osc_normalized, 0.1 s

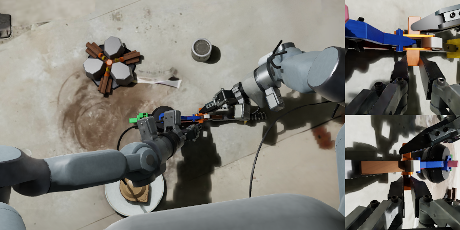R 358 -108 29, -17 78 -60, 5 62 79, 9. L 319 -97 26, 35 -64 -68, -7 -74 66, 14. Camera 117 19 1204, 20 -3 -98, -14 -99 0

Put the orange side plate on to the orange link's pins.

[-0.002, 0.000, 0.000, 0.000, 0.000, 0.000, 0.56, -0.003, -0.002, 0.001, 0.000, 0.000, 0.000, 0.44]
